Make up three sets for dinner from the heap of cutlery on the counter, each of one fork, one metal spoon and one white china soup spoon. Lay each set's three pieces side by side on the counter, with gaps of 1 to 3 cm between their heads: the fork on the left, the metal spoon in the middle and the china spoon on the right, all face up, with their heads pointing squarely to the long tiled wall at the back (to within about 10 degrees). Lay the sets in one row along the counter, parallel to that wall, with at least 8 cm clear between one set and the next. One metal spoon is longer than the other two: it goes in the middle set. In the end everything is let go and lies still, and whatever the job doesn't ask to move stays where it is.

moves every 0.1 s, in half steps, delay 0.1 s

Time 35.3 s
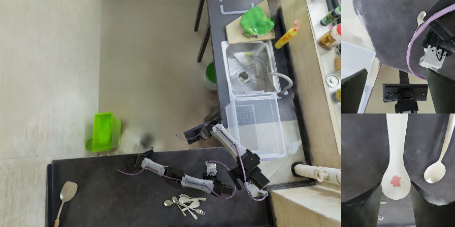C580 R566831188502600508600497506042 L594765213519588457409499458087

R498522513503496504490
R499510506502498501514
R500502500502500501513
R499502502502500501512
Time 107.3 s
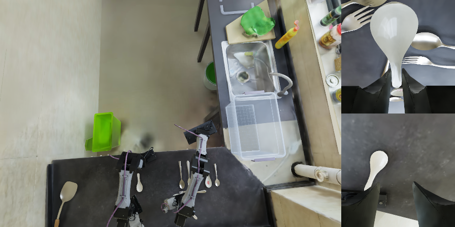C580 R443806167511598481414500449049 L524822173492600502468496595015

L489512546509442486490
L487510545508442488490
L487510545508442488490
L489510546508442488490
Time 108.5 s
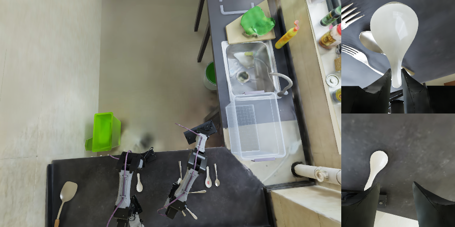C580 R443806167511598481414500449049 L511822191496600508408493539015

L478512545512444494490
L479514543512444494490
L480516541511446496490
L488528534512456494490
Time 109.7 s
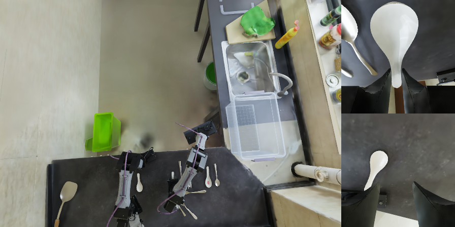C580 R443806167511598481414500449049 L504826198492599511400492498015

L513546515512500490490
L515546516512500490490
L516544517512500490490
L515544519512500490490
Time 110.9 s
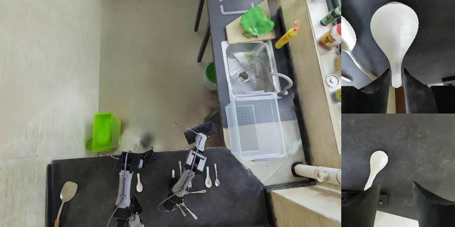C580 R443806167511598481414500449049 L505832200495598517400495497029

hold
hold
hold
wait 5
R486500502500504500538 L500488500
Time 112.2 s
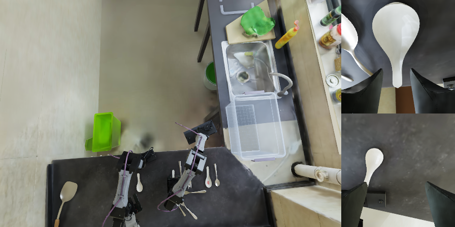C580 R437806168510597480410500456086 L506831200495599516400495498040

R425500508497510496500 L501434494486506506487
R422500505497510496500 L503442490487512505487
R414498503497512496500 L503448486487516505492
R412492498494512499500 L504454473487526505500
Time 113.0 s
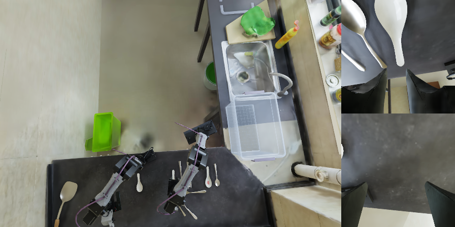C580 R411807172508597476403503478086 L506819197494599508401493513027

R462490491 L523498453494554495500
R476490490 L524500451493556497500
R486490489 L524496450493558497500
R487492489 L527494449493558497500
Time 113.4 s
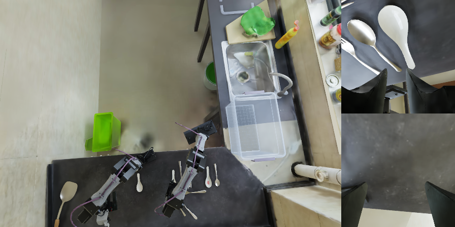C580 R407807173508596475402503480086 L508819192498600507407495536027

R489492490 L529494445492558498500
R489492490 L531496446492558498500
R492494494 L531496446492558498500
R495496497 L530496448493558497500
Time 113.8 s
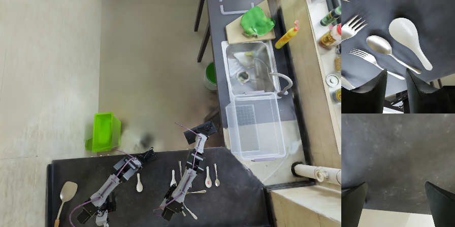C580 R405806171508596473402502479086 L511818184500600502422498563027

L530496448492558498500
L530496448492558498500
L529496445492558498500
L528496442491558500500
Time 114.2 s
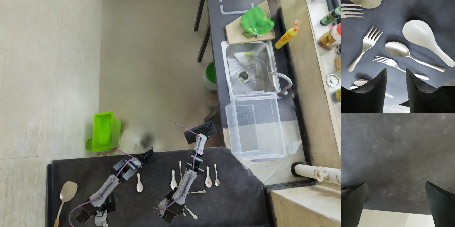C580 R405806171508596473402502478086 L514818179501600500439501579027

L525498443491560500500
L525498443492560503500
L524496441492560503500
L522496440492558503500
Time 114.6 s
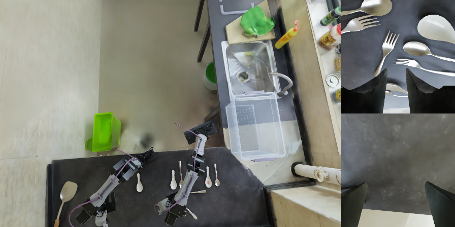C580 R405806171508596473402502478086 L517818173500600496463504593027

L522496440491558505500
L519498443491560505500
L518496444492560507500
L515496445493560510500
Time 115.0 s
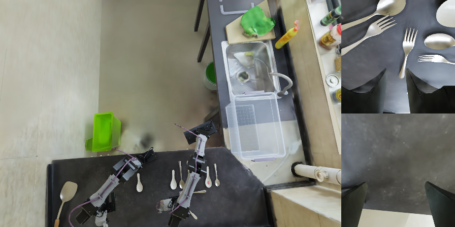C580 R405806171508596473402502478086 L522817164498600492492508599027

L514498444493560510500
L512498443493560510500
L509500444494560513500
L510498447494560513500
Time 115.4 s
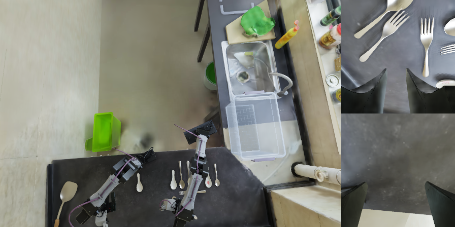C580 R405806171508596473402502478086 L524817158494599491515510598027

L511498450497560512500
L510498456497556512500
L504500464497546512500
L503502470499540511500
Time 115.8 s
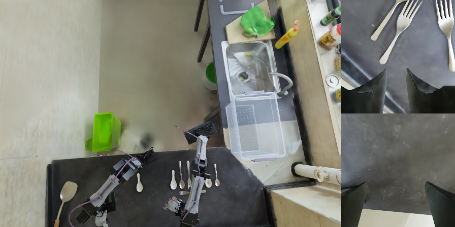C580 R405806171508596473402502478086 L527816151488599491538513591027

L501502474499534511500
L501504474499530511500
L504506478499528511500
L502504481499522511500
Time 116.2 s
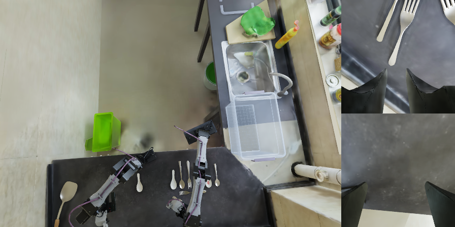C580 R405806171508596473402502478086 L528816148485599493552514585027

L504502482499520511500
L504500482499520511500
L502502483498516508500
L500504487498510508500
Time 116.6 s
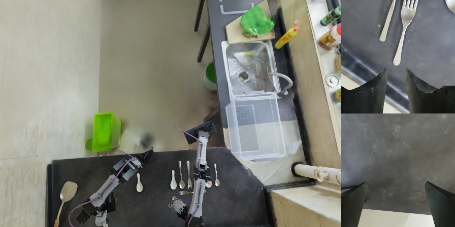C580 R405806171508596473402502478086 L528816146483598495558514580027

L499504493499506506500
L499502497501504507500
L499502497501504507500
L499502497501504507500
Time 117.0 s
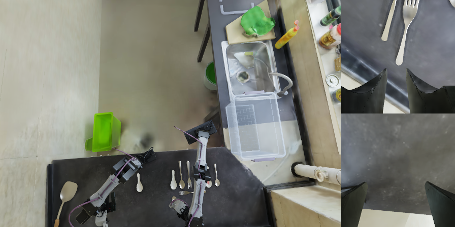C580 R405806171508596473402502478086 L528816145482598495560515578027

L502502496499502506500
L503504499
L501504503
L500492504
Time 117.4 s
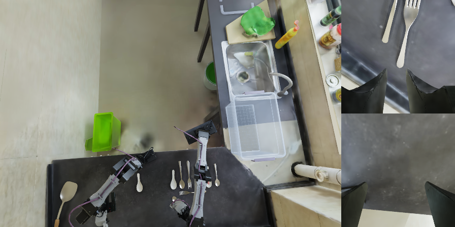C580 R405806171508596473402503478086 L529819144480598496561516578027

L499484502
L500484500
L499486502
L500484500
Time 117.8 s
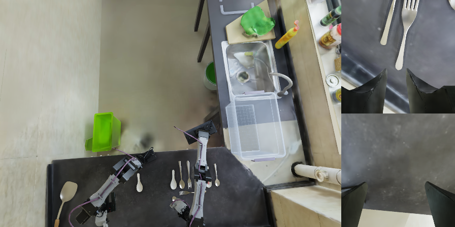C580 R405806171508596473402503478086 L528819145479598497561515578027

L498486499
L499492497
L501498498
hold
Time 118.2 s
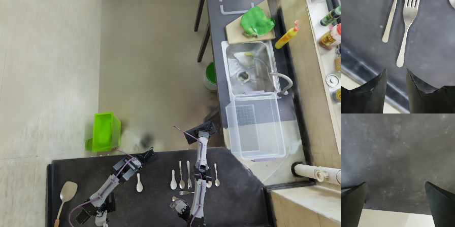C580 R405806171508596473402503478086 L528817145479598495561517578027

hold
L502514501503502493500
L504528502504504487500
L504550497502508472500
L506580501506512461500
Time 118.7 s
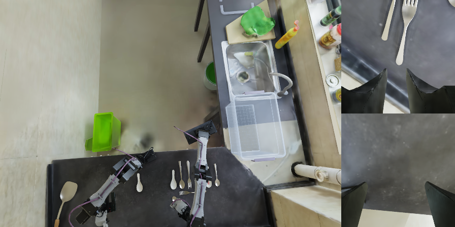C580 R405806171508596473402503478086 L529816144481598494561516578027

L501588507508512457500
L497580507506512461500
L502572505506508470500
L508570506508504479500
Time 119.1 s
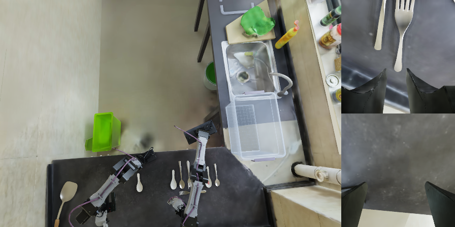C580 R405806171508596473402503478086 L528826144497600495567505574027

L511566505509502486500
L507566508510502489500
L505560509509502491500
L504556511511502492500
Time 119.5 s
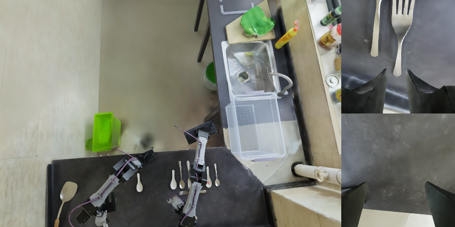C580 R405806171508596473402503478086 L529831144501600495567503574027

L504546511511502492500
L503540508508502493500
L501540507508502493500
L502540510508502493500
L503540508508502493500
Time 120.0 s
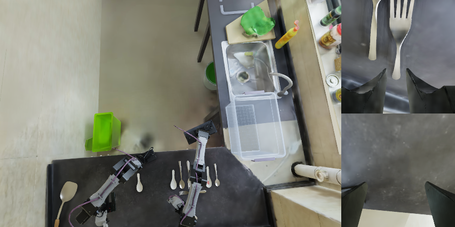C580 R405806171508596473402503478086 L530832144502600496567502574027

L500538509508502493500
L499530506507502495500
L496514505
L496500498500502500472
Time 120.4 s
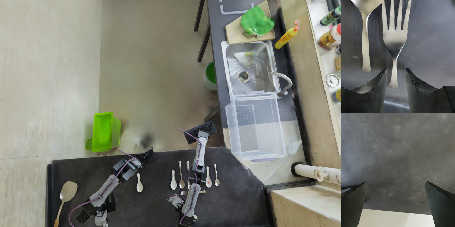C580 R405806171508596473402503478086 L530837145505600499568497574027

L497494496497502501472
L499494497499500502489
L500494500499500502493
L497494496499500502493
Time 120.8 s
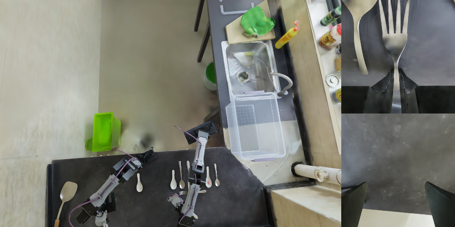C580 R405806171508596473402503478086 L530838145505600500568497573007

L499494497499500502493
L503492495
L505492494
L509482491496498503493
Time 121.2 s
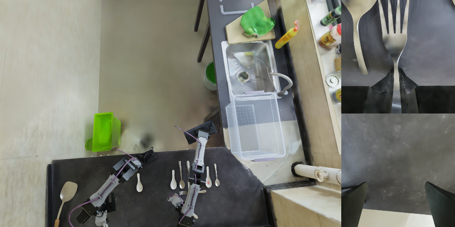C580 R405806171508596473402503478086 L530838145505600500568496573007

L513470491495496502493
L511446492492496503493
L506424492489496504493
L507418490490496502493
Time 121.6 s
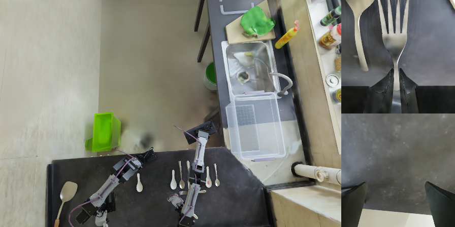C580 R405806171508596473402503478086 L530835146506600500569496573007

L508420488490496502493
L507448486490496502493
L509488491
L510510498
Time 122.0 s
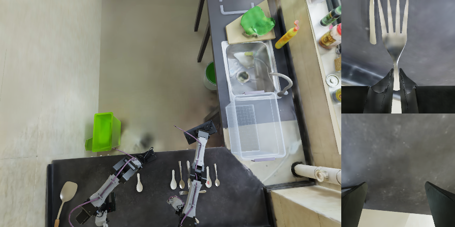C580 R405806171508596473402503478086 L530823144504600495569501573007

L512508499
L510504498
L510502498
L510502498
L510502498
L510500498
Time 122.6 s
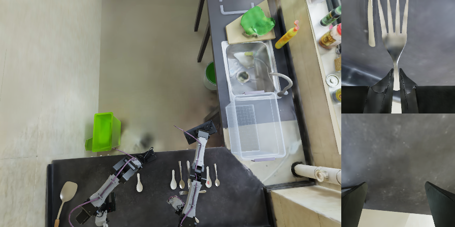C580 R405806171508596473402503478086 L530824144504600496569500573007

L506500501
hold
hold
hold
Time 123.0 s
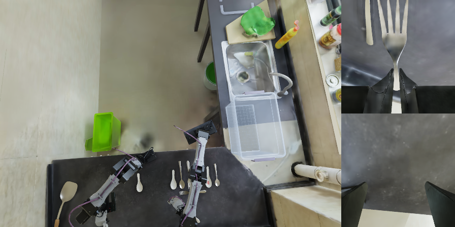C580 R405806171508596473402503478086 L531824144505600496568500573007

hold
L500496500
L498492499
L498492499
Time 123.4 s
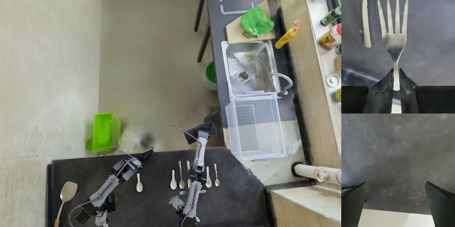C580 R405806171508596473402503478086 L531825145505600497568499574007

L498492499
L496494505500496500493
L493498510501490498493
L481498520500476500493
L473496529500464500493
L459492538500456500493
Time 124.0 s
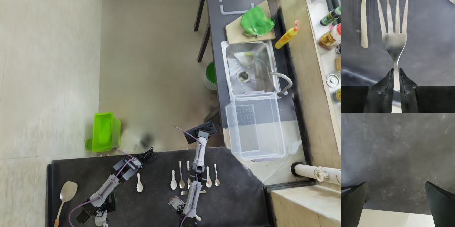C580 R405806171508596473402503478086 L532827146506600499561497579007

L446480538496452500493
L442474541494448504493
L446470543494446504493
L451474545494444504493
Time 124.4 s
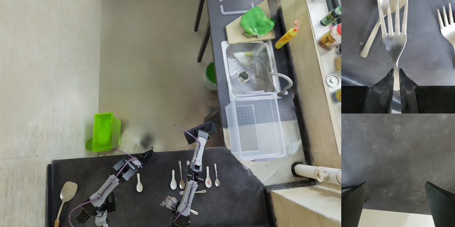C580 R405806171508596473402503478086 L525827151507600500542497591007

L455478547496444503493
L454478549496442503493
L451478545496442505493
L447474545495444506493
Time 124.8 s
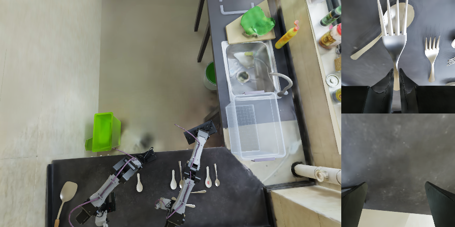C580 R405806171508596473402503478086 L518827158508600500512499599007

L444470546496444509493
L443470548496444509493
L443470548497444512493
L443472548497444512493
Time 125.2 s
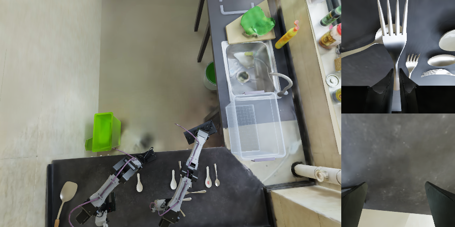C580 R405806171508596473402503478086 L511826164507600501485500599007

L444474551499444511493
L442476550500444509493
L442478552502444510493
L441478549500444509493
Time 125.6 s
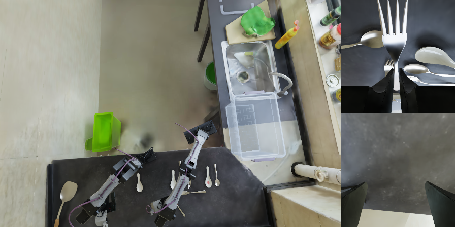C580 R405806171508596473402503478086 L505825170505600502462500592007

L442478547499444511493
L442476550502444510493
L442474550502444510493
L441476549502444510493
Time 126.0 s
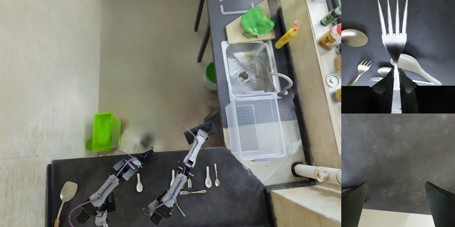C580 R405806171508596473402503478086 L499824177503600504438498578007

L442476550503444508493
L441476549501444507493
L441476549502446505493
L441476549502444505493
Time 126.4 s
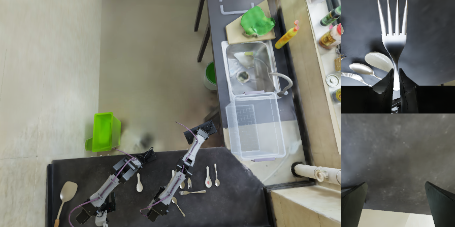C580 R405806171508596473402503478086 L492824183501600506419497559007

L442478547502444505493
L443478548502444505493
L443476548502444505493
L443476548501444507493
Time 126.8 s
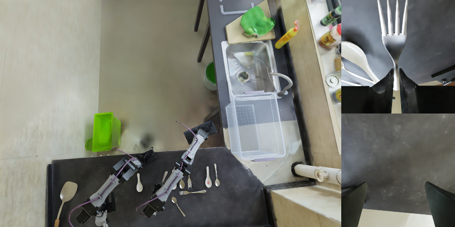C580 R405806171508596473402503478086 L485823190500600507406497534007

L443476548499444506493
L447480545499448506493
L450484543500450504493
L461504534501462503493
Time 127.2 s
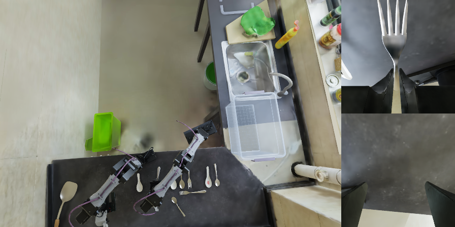C580 R405806171508596473402503478086 L478823196497600506400496509007

L470522525502472501493
L481532520502484501493
L488532516503492499493
L491526514
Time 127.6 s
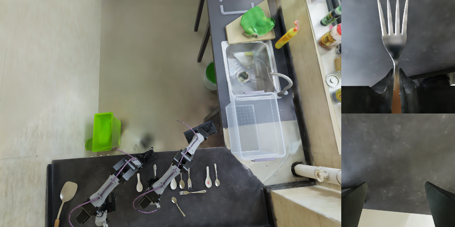C580 R405806171508596473402503478086 L475829198497600506400497494007

L488516510
L490518511503502499493
L490518511
L490522511
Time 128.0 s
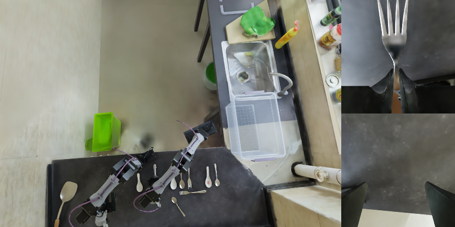C580 R405806171508596473402503478086 L475831198497600506400497492007

L492526512
L495530515506502496493
L493528514506502496493
L493530514506502496493
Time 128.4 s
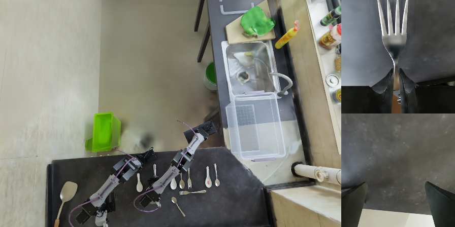C580 R405806171508596473402503478086 L474832198496600505400497492007

L493530514506504496493
L493528514506504496493
L495528515506504496493
L495526515506504496493
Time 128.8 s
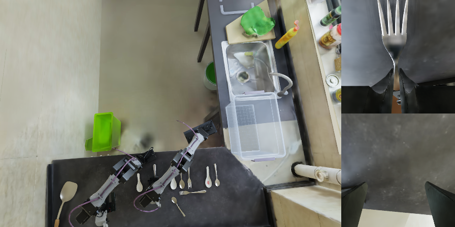C580 R405806171508596473402503478086 L474833198496600505400497492007

L495524515506504496493
L495524515506504496493
L496520513505502498493
L496512509
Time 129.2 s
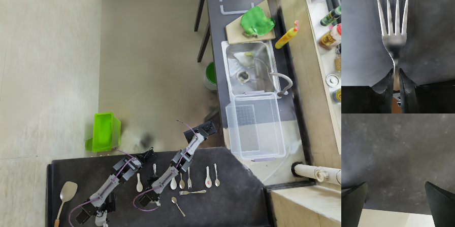C580 R405806171508596473402503478086 L474836199498600507400498493007

L498504504502500501526
L500502500500500500526
L500502500500500500520
hold
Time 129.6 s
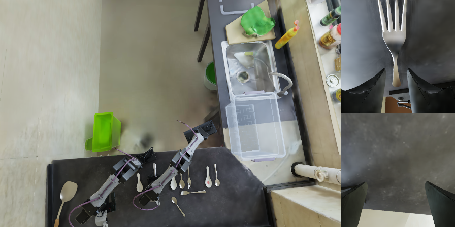C580 R405806171508596473402503478086 L473836200497600508400498493032

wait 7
L500490500
L500480500496500503500
L499454497495502506500
L501430498491502509500
L503414490488510510495
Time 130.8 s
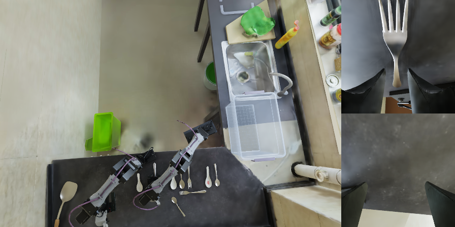C580 R405806171508596473402503478086 L474836200498600508400499493032

L505402480485518513495
L508410464485532513500
L513422451483542512500
L518438444484552510500
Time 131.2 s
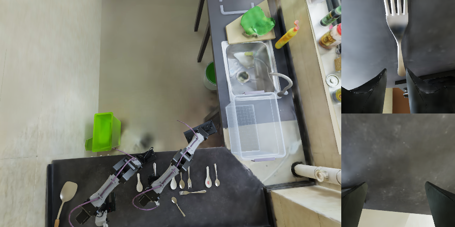C580 R405806171508596473402503478086 L475828200497600507400497505028

L531460441487554505500
L535476441489556499500
L539484443490558497500
L538484440489558499500
